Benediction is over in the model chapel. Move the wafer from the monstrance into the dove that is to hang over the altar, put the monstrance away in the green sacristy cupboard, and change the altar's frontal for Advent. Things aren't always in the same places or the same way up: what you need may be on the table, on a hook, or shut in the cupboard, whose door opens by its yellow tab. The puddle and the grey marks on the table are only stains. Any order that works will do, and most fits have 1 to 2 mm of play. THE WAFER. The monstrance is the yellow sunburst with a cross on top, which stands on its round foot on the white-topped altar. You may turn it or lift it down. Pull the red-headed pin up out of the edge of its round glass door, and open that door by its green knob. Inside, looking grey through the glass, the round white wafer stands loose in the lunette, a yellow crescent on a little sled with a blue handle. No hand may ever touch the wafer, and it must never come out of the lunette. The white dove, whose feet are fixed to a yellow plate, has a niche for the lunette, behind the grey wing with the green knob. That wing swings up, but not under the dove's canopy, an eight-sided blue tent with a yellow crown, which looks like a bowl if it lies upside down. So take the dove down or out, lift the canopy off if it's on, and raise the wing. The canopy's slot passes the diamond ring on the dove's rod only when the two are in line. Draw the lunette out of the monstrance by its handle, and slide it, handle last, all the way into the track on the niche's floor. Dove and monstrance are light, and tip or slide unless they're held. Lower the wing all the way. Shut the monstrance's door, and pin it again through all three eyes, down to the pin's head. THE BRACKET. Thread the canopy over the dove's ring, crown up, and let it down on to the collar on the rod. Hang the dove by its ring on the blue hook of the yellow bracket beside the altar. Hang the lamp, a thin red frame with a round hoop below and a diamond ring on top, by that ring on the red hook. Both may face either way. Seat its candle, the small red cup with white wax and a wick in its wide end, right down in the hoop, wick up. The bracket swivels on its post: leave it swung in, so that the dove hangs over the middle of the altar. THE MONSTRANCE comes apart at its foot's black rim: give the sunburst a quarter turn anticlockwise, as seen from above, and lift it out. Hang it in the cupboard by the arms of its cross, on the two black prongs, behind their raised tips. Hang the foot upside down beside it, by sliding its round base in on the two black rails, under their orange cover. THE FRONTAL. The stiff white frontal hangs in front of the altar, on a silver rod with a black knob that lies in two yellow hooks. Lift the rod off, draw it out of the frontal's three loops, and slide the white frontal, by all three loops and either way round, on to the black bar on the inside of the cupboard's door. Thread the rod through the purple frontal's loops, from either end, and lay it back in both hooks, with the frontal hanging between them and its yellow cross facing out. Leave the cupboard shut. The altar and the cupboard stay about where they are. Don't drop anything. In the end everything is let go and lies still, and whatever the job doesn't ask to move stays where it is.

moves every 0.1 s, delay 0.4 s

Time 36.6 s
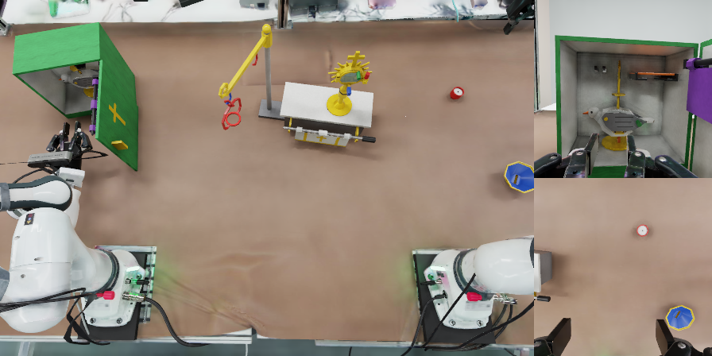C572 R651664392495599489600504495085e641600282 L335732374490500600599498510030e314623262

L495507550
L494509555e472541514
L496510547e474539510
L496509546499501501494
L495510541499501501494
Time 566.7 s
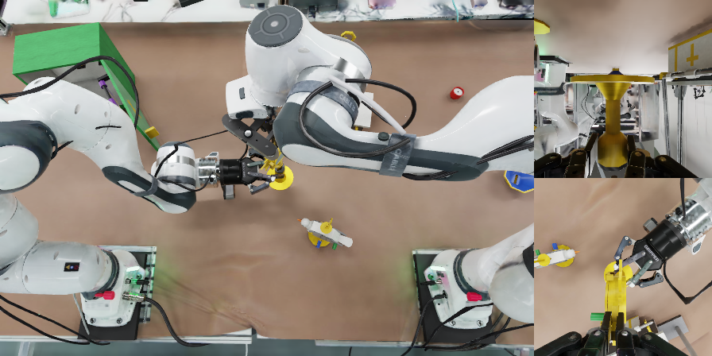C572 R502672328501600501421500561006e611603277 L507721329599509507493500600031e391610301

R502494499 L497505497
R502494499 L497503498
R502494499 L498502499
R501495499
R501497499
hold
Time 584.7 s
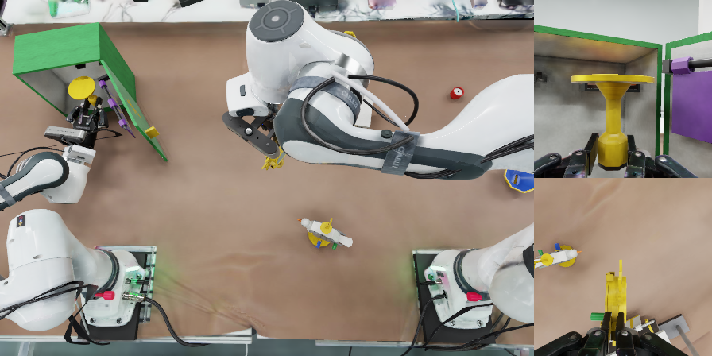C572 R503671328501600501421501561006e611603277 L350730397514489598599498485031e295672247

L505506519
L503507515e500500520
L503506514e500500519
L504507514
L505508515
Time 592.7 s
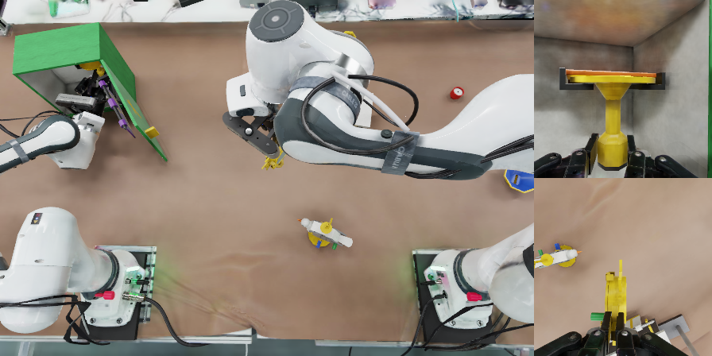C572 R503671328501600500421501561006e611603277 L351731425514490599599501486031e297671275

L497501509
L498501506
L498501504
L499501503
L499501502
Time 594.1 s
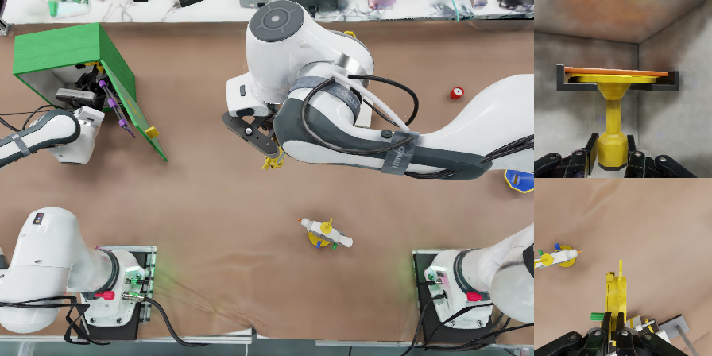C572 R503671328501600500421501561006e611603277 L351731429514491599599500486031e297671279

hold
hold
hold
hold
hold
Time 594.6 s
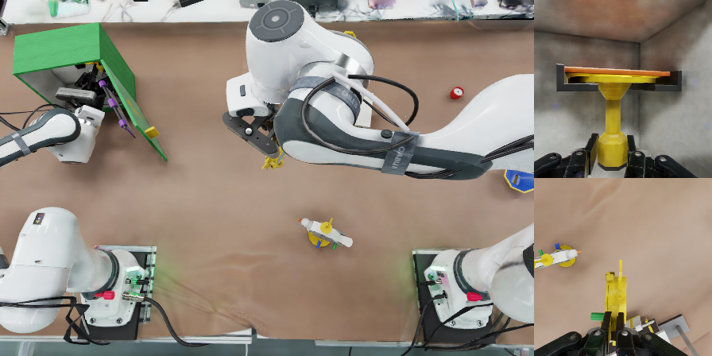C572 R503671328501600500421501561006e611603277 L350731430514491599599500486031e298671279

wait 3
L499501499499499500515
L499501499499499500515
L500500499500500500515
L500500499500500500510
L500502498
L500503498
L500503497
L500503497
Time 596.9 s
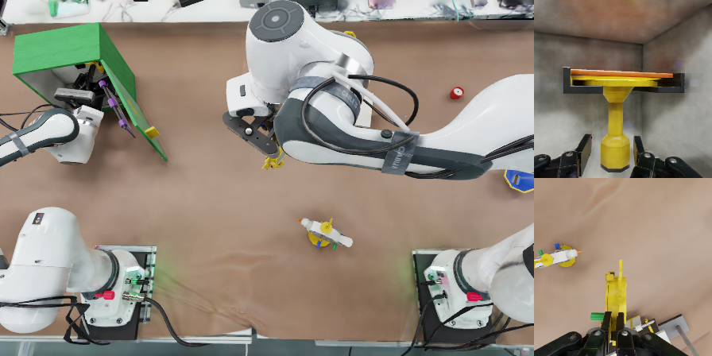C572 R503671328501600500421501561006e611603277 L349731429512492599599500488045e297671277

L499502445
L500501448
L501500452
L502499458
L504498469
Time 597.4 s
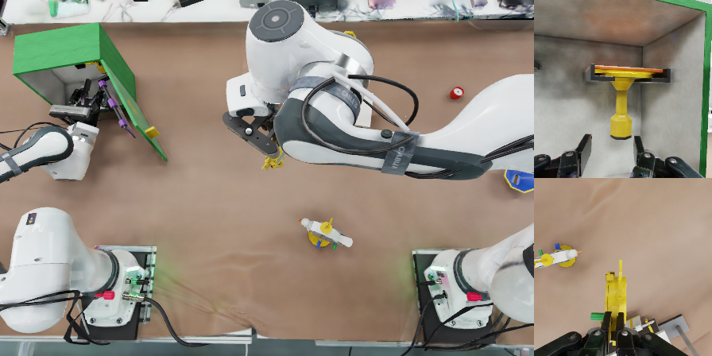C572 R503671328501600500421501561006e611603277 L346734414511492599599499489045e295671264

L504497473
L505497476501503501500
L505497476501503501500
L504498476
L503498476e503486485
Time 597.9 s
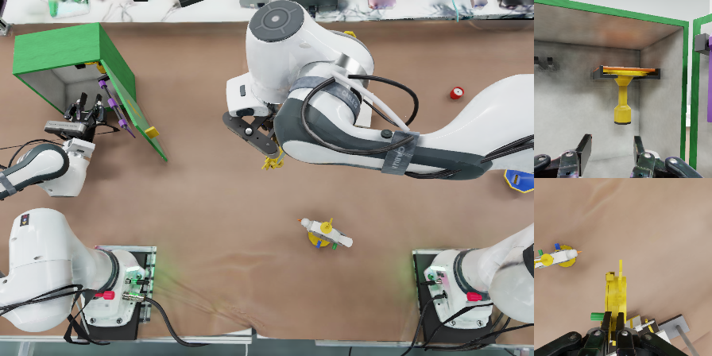C572 R503671328501600500421501561006e611603277 L344735402511493599599500489045e295670253

L502498476e503487484
L502498477
L504499479
L505499482501502498500
L506499485501503498500
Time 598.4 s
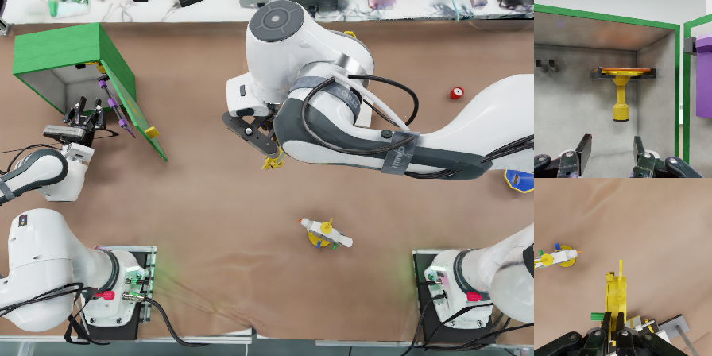C572 R503671328501600500421501561006e611603277 L344735398511493599599502489045e295669250

L506499487501503498500
L506498488501503498500
L506498489
L505498489
L505498489
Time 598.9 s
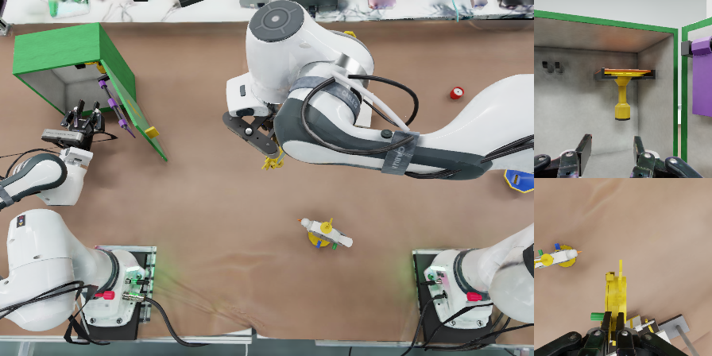C572 R503671328501600500421501561006e611603277 L344735396511492599599502489045e295669247

L505498489
L505498489
L505498489
L504499489
L502499491
L501498494
L501498497
L501498499
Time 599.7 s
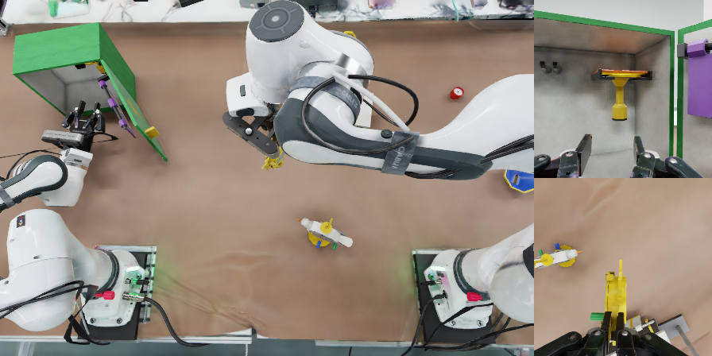C572 R503671328501600500421501561006e611603277 L345735395513491599599501487045e295669246

hold
hold
hold
hold
hold
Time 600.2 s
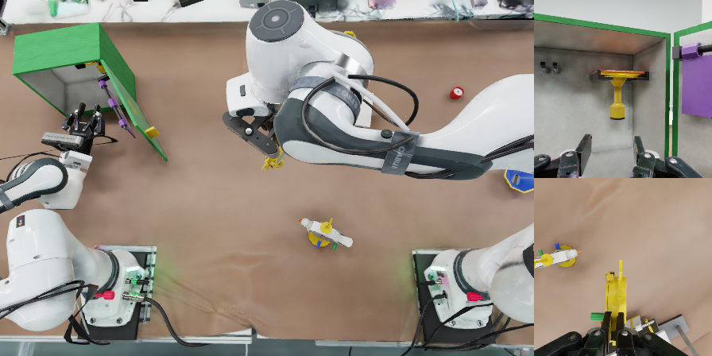C572 R503671328501600500421501561006e611603277 L345735393513492599599500487045e296667246

hold
hold
hold
hold
hold
hold
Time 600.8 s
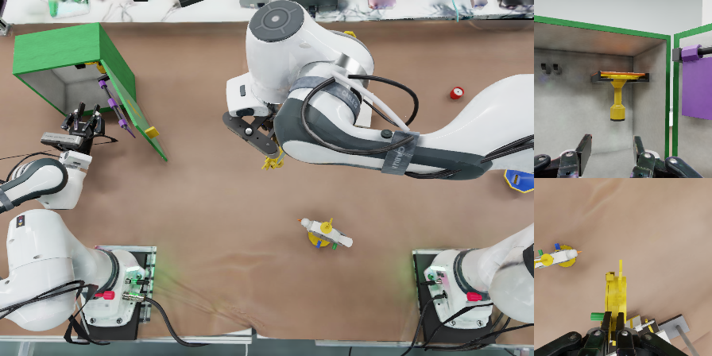C572 R503671328501600500421501561006e611603277 L345734393513491599599500487045e296666246

R498499502500497500494 L502486499502498501500
R497499503500494500494 L504471498504496501500
R496498504500491500494 L505458497505495502500
R496498505500491500494 L502463497503495502500
R494498506500490500494 L500460496503494502500
R493497507500489500494 L499458496504493502500
R492497508500488500494 L500452496505493502500
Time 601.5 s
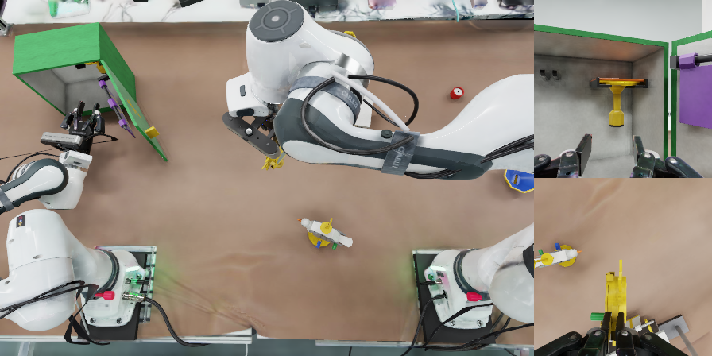C572 R503671328501600500420501560006e611603277 L346731393512488599599500488045e296665245

R492498508500490500494 L499462497503494502500e506487486
R491499508500490499494 L501461498503495501500e506485488
R490500509500489499494 L502459499503495501500
R489500509499488499494 L505454500503496502500
R489501508499490499494 L503463500502496502500
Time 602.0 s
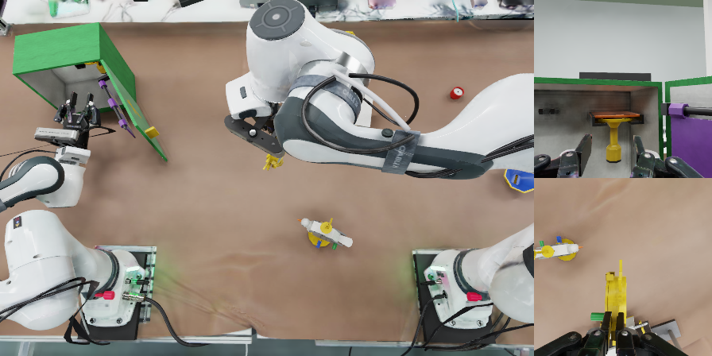C572 R502670328501600501414500551006e611603277 L349716392508481598600501492045e297661241

R488501509499490499494 L507463500502498502500
R488501510499489499494 L510463501
R488501510499488499494 L514458503502499502500
R489501509499490499494 L510466503
R488502509499490499494 L514468503500501502500
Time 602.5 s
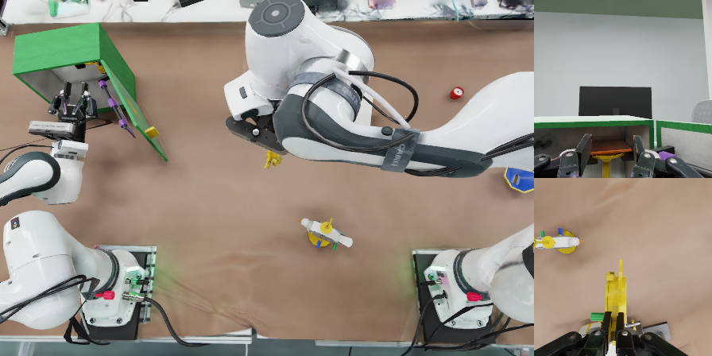C572 R502669329501600502410500543006e610604277 L353702392507476597600501493045e299657239

R488501509499489499494 L517471503499502502500
R488501509499488499494 L524468503499504503500e502495499
R489501508499490499494 L518474503499503503500e501498499
R489502509499490499494 L522476503498504503487
R488502509499489499494 L525478504498505503487
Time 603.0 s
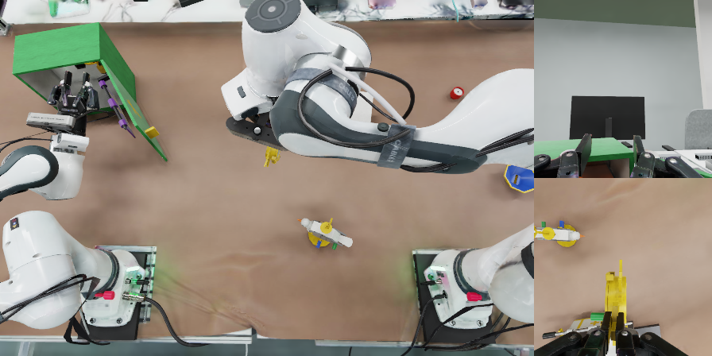C572 R500669331501600502406500533006e609604278 L361690392510473596599501490045e300653239

R488501509498488499494 L532476504498507503487
R489502508498490499494 L525479505498505503500
R488502509499490499494 L527480504498505503500
R488502509499489499494 L529482503498506504500e498501511
R488501509499488499494 L535481501498508504500e498501513
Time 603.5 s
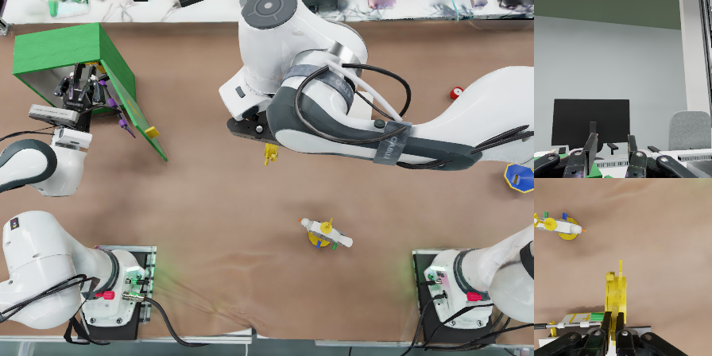C572 R499668332500600502403500523006e608605280 L373682391518474595598502481033e300650241

R489501508499490499494 L525483502498506504500
R489501509499490499494 L527483501498506503500
R488502509499489499494 L529483499498507503500
R488502509499488499494 L534483497498508504500
R489503508498490499494 L525484499499506503500
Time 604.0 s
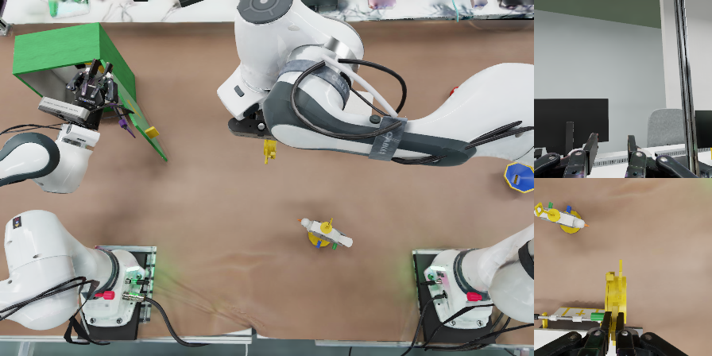C572 R497668333500600502401500512006e606606281 L388678390530477593595503470032e300648245

R489502509498490499494 L527486497498507504500
R489502509499489499494 L529488495498508504500
R488502510499488499494 L534488492497509505500
R489502508499490499494 L525487496498507504500
R488502508499490499494 L526488494498507504500e502495512
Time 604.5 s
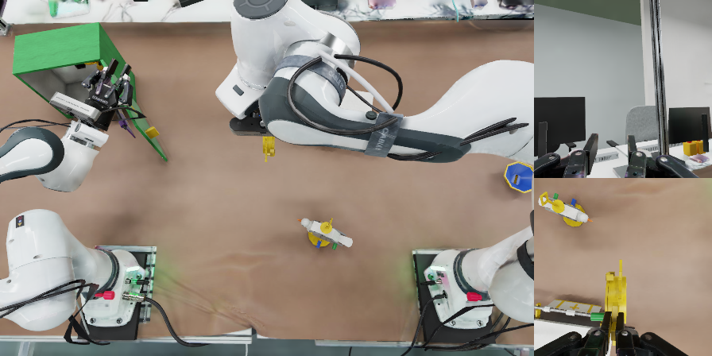C572 R496667335500600502400500503006e605607282 L400676387540480589592505460032e300647250

R488502508499489499494 L528490492498508504500
R488502509499488499494 L533491489498510504500
R489503508498490499494 L524489493499507503500
R489503508498490499494 L525490492498508503500
R488503508499489499494 L526492489498509503500
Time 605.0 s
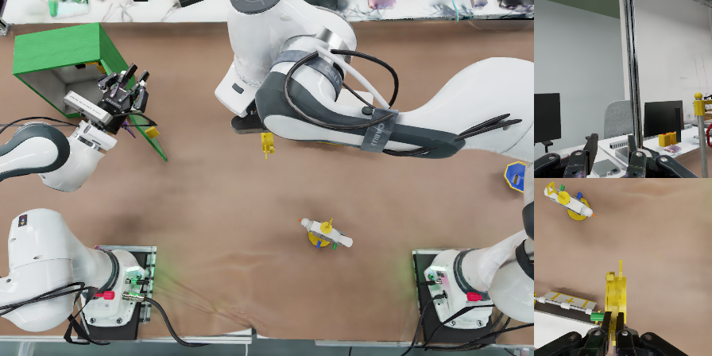C572 R495667336500600502400501492006e603609284 L415676381553485584585507448032e301644255

R488503509499488499494 L531493486497510504500e506489514
R489503508499490500494 L523491491498508502500e506488511
R489503508499490500494 L524493490498508502500
R489503508499489499494 L526496488498509503500
R488502508499488499494 L531498483498511503500
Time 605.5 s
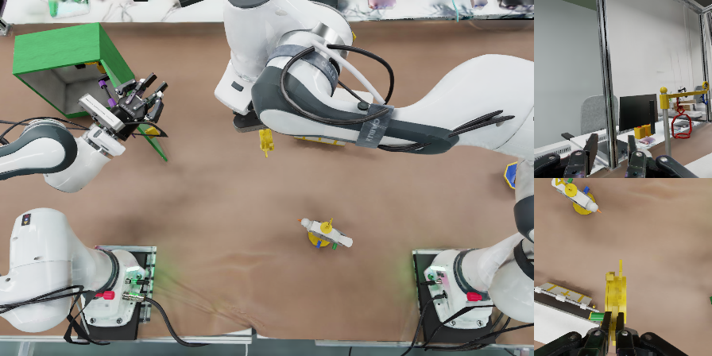C572 R494666338501600502402501481006e602610285 L428677374564490576577509437032e302643261

R489503507499490499494 L524495489499509502500
R489503506498493500494 L524495488499509501500
R491504506499496500494 L525497487499510501500
R492504505499497499494 L528500484499511501500
R493504504499497499494 L522498489499508501500e505499518
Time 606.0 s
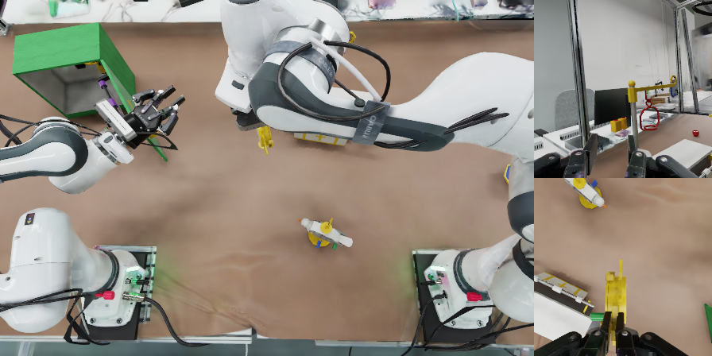C572 R492666339500600502404501471006e600611286 L440681366574495567568509427032e304640267

R493504504499497499494 L521500490499508500500e505500519
R493504504499497499494 L521502490499508500500
R493505504499497499494 L523505487499508500500
R493505504499497499494 L525506486499508500500
R492505503499497499494 L527507484499509499500
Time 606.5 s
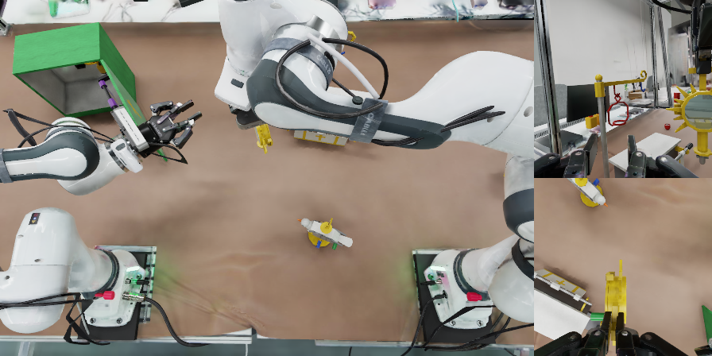C572 R492666339500600502405501469006e599612287 L450684357581498558558508419032e305639274

R492504503499497499494 L529508483498509498500e506514534
R493504504499497499494 L528508484498508497500e506517534
R493504504499497500494 L529507485499507496500
R493504504499497500494 L530506486499507496500
R493505504499497500494 L529504488499507496500
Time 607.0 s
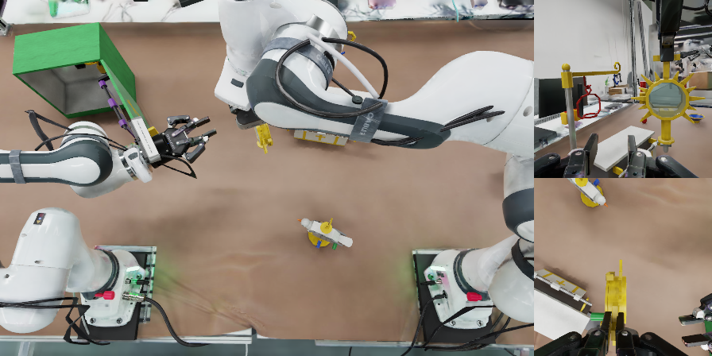C572 R492666339500600502405501469006e599612287 L461691347588502547546505412032e309638283

R493505504499497500494 L524500494500505496500
R493505504499497500494 L523496504501503496500e509519529
R493505504 L522492513501501496500e511517528
R493505504 L522490518502500497500
R493504504 L517488519502499497500
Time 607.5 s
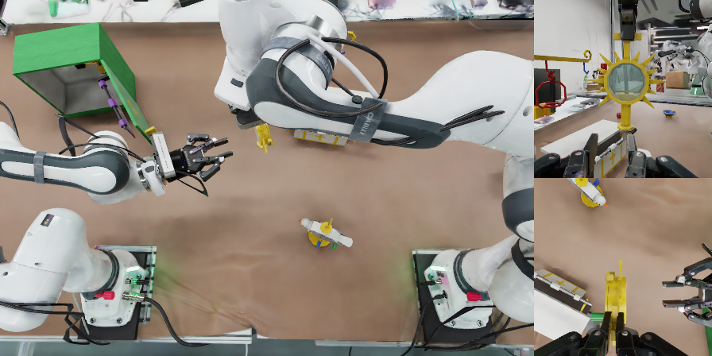C572 R492666339500600502405501468006e599612287 L472699335593503536536501407032e314640296

R494503503 L515488520502498498500
R496501501 L513489521502498498500
L512489522502497499500e505512514
R500498499 L512490522502497499500
R500498499 L513490522502497499500
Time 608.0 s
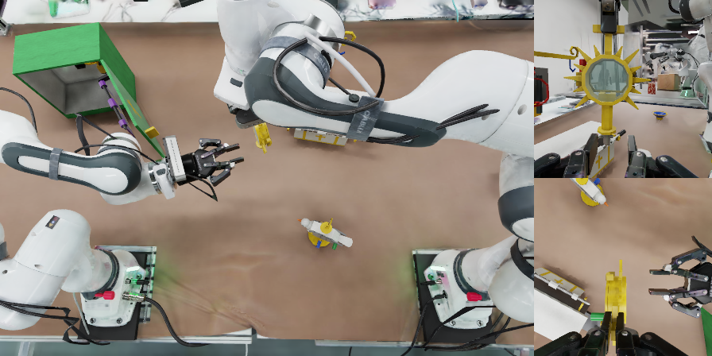C572 R491667340500600501406501467006e598613288 L479700333595502532532499405032e319642304

L513489521501497499500
L512490521501497499500
L509490520501497499500
L506490519501497499500
L504491519501496499500
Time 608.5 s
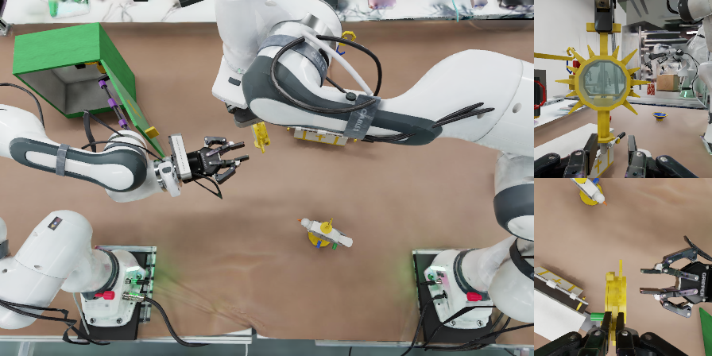C572 R490667340500600501406500466006e597614289 L482700334595501531531500405032e321642307

L503490518501496499500
L503491518501496499500
L503491517501497499500
L503491517501497499500
L503490516501497499500
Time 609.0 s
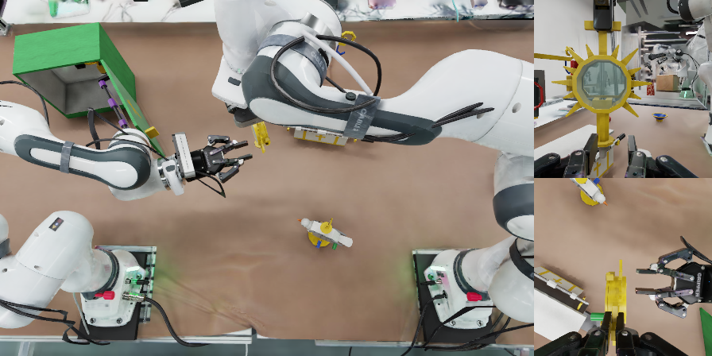C572 R490667341500600501406501466006e597614289 L484700335595501531531500405032e323642309

L504490516501497499500
L504490516501497499500
L504490516501497499500
L503490517501497499500
L503490517501497499500
L503491514
L503491511
L503492510
L503492510
L503492510
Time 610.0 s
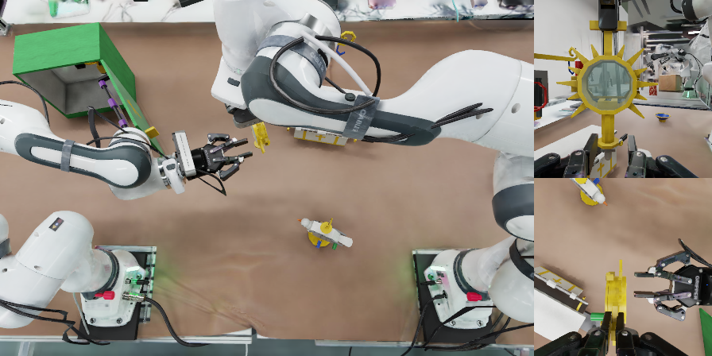C572 R490667340500600501406501466006e597614289 L484700337595501532532500405032e323642309

L503492510
L502492510
L502492509
L502492505
L501493503
L501494502
L501494502
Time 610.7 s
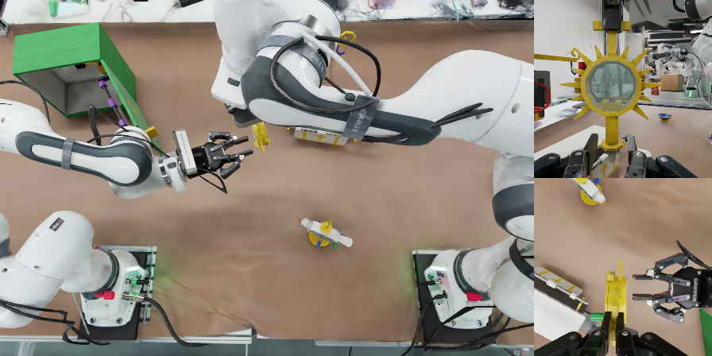C572 R490667340500600501406501466006e597614289 L484699338594501533533501406032e324642309

L501494501
L501494501
L501494501
L501494501
L501494501
L501494501
L501496501
L500498500
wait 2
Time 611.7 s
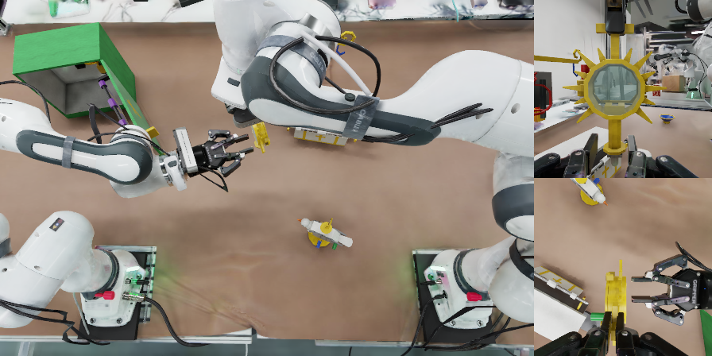C572 R490667340500600501406501466006e597614289 L485698339594500534534501406032e324643310

L499502499
L499502499
L499502500
hold
hold
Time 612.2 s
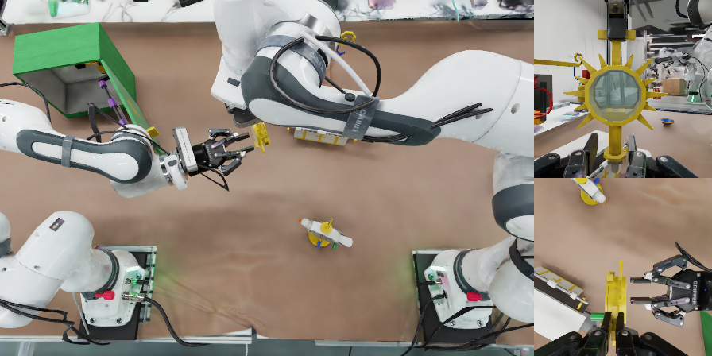C572 R490667340500600501406501466006e597614289 L485697340594499534534500406032e323645310

L504501501
L509502502
L509502502
L512502503
L512503504
L511504505
L507505504
L507506504e514487504
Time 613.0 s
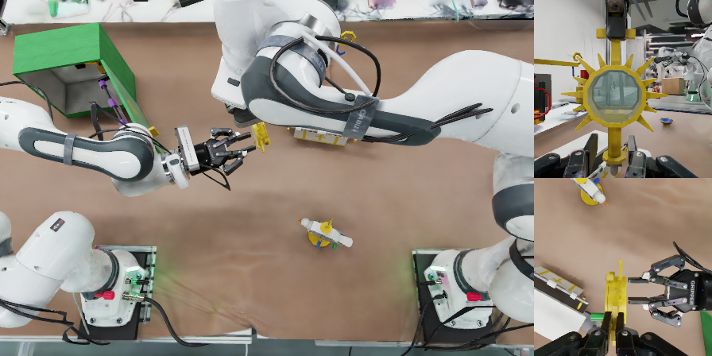C572 R490667340500600501406501466006e597614289 L487697340594499534534500406032e324645312

L506507505e514485503
L507507506
L507507506
L505507506
L503507505
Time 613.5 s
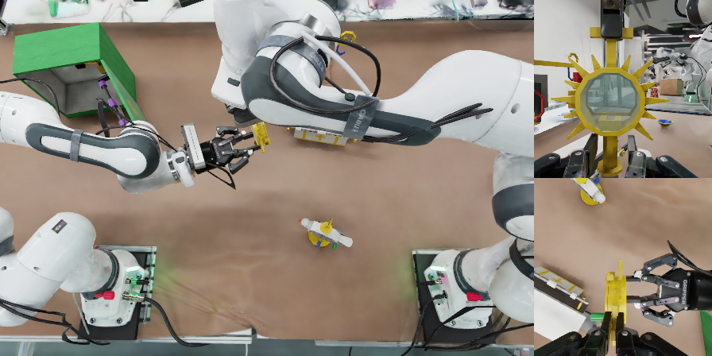C572 R490667340500600501406501466006e597614289 L490696340595499532532500405032e327645314

L501507505
L499507504501498502500
L499508504501498502500
L499508504501498502500
L499508503501498502500
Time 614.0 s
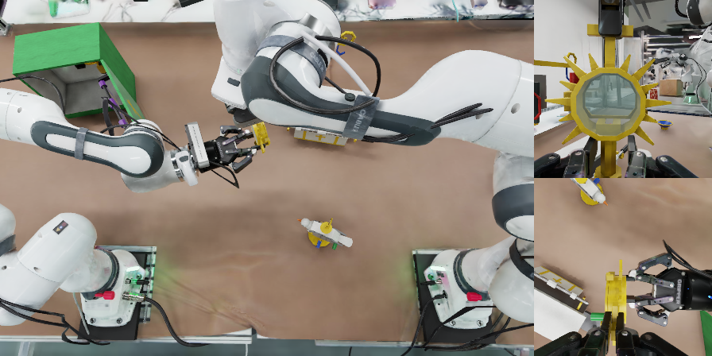C572 R490667340500600501406501466006e597614289 L493696341595499532532499405032e329645316

L499508503
L499508503
L499508503502498502500
L499508503502498502500
L499507501
L499506500
L498506500
L498505500
L498505500
L498505500
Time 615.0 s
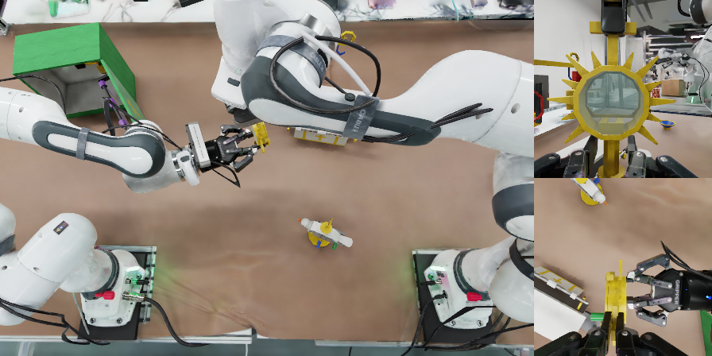C572 R490667340500600501406501466006e597614289 L493696342594499533533500406032e330644316

L498505500
L498505500
L498505500
L499504498
L499503497
L499501497
L499501497
L499500497
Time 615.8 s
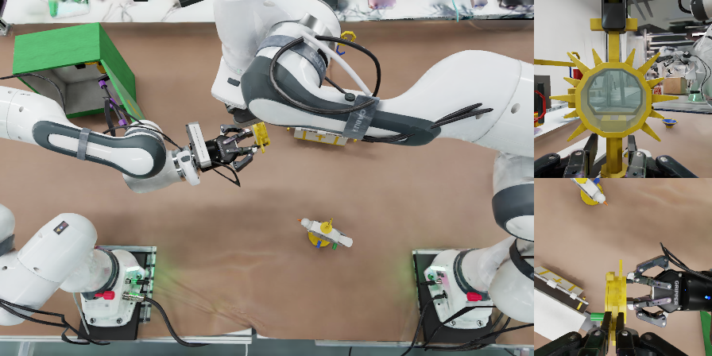C572 R490667340500600501406501466006e597614289 L493697343594499534534502406032e331643316

L499500497
L499500497
L499500497
L499500497
L499500498
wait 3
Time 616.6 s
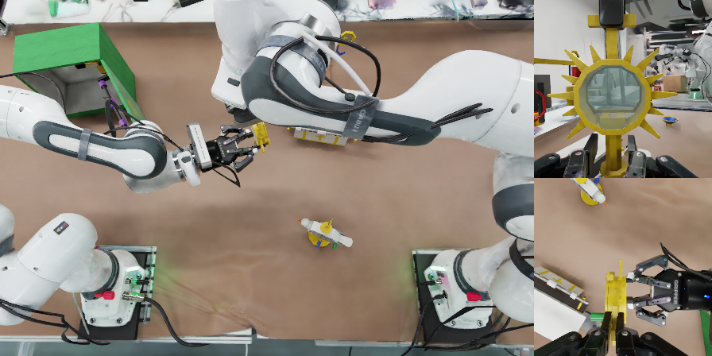C572 R490667340500600501406501466006e597614289 L493698342594500534534502406032e332641316

hold
hold
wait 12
L500499499500501500468
L500499499500501500468
L500499499500501500468
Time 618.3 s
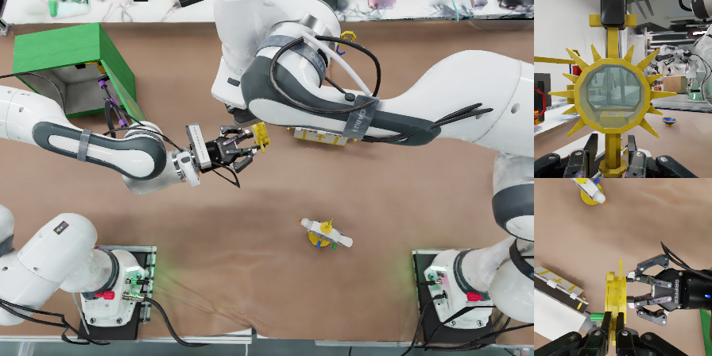C572 R490667340500600501406501466006e597614289 L492698342594500534534501406032e332641316

L500499499500501500484
L500499499500501500484
L500499499500501500484
hold
hold
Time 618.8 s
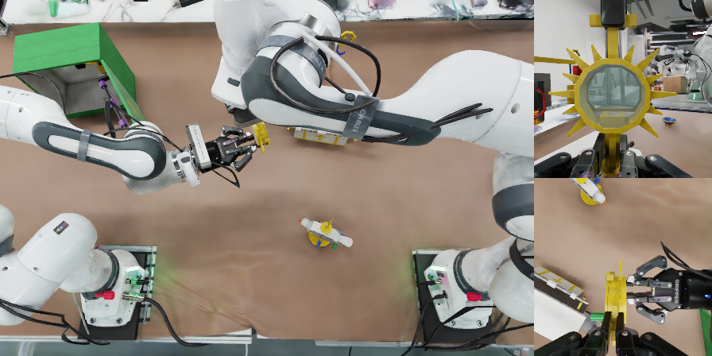C572 R490667340500600501406501466006e597614289 L492698342594500534534501406016e332641315

hold
hold
hold
hold
hold
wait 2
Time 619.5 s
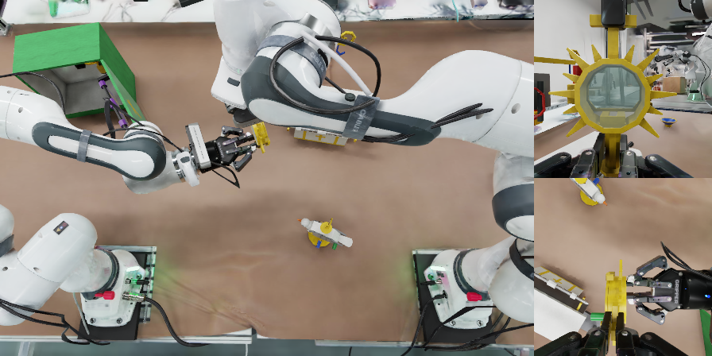C572 R490667340500600501406501466006e597614289 L492698342594500534534501406016e332641315

R501500500500500499524
R501500500500500499524
R501500501500500499524
R501500501500500499512 L501498502
L501498502
